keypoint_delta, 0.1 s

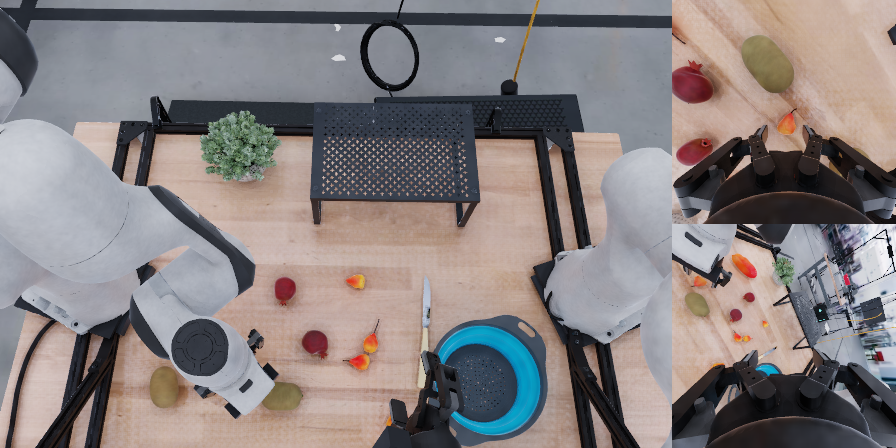R 93 732 85, -4 62 79, 41 -71 58, 85. L -190 994 142, -5 100 7, -69 2 -72, 56. Camera 1027, -1 92 39, 100 1 0

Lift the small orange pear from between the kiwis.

R500500500 L503509497495499498495502498
